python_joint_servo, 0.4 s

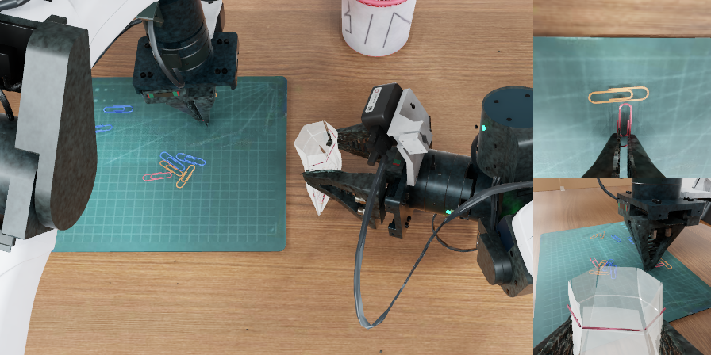R joints 13 123 40 63 -56 -15, 369 -16 70, 32 93 -19, 94 -33 -2, 48. L joints -15 142 120 -68 5 -15, 461 117 19, -3 -7 -100, 2 -100 7, 7. Camera -22 7 715, 50 5 -87, 4 -100 -3
right.servo_j([0.230, 2.143, 0.702, 1.106, -0.977, -0.260])
right.gripper.move(0.048)
left.servo_j([-0.264, 2.484, 2.103, -1.192, 0.080, -0.261])
left.gripper.move(0.007)

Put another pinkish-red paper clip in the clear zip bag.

right.gripper.move(0.043)
left.servo_j([-0.265, 2.395, 2.100, -1.192, 0.057, -0.243])
left.gripper.move(0.003)
